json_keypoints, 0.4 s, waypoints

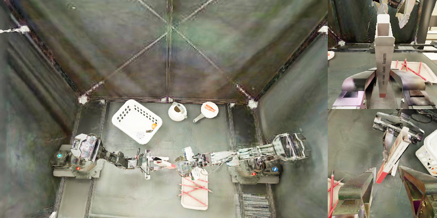R -46 -54 215, -5 73 -68, 90 33 28, 36. L -22 4 129, 5 -100 -5, -100 -5 0, 16. Camera -224 2 1234, 44 1 -90, 3 -100 0
{"right": {"points": [-39.1, -141.8, 297.3, -70.9, -63.6, 207.6, -20.4, -45.1, 223.2]}, "left": {"points": [-27.0, 123.9, 135.5, -39.4, 3.4, 129.2, -3.7, 5.0, 129.4]}}

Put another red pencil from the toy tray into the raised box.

{"right": {"points": [-55.8, -203.2, 262.6, -76.0, -151.1, 152.5, -52.1, -108.0, 184.1]}, "left": {"points": [-27.0, 124.0, 134.8, -31.9, 3.8, 128.9, -11.6, 4.7, 129.0]}}
